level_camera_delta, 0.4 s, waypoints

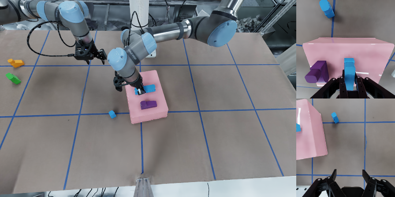R -290 616 517, 0 100 0, -100 0 -4, 87. L 0 654 362, 33 94 8, -23 0 97, 31. Camera 789, 4 91 42, 100 -5 0

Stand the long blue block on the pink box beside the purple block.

R500500500500500500501 L502511500500500500475
